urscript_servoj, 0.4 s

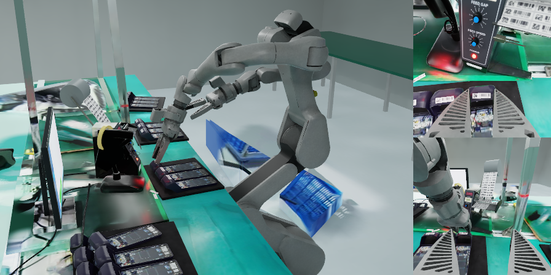R joints -144 3 8 -166 4 -23 8, 355 -244 219, 93 4 -36, 4 -100 0, 119. L joints -23 -6 120 -82 -163 -6 60, 528 -143 66, 42 -1 -91, -4 -100 0, 49. Camera 960 1691 841, -32 -88 -34, -94 34 0
servoj([-2.5150, 0.0586, 0.1325, -2.9039, 0.0623, -0.4039, 0.1362]) # right
rq_move(3) # right
servoj([-0.4074, -0.1015, 2.0971, -1.4304, -2.8435, -0.1000, 1.0489]) # left
rq_move(152) # left

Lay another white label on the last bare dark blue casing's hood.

servoj([-0.5557, 0.0042, 2.0612, -1.7121, -2.9101, -0.2063, 1.1083]) # left
rq_move(124) # left
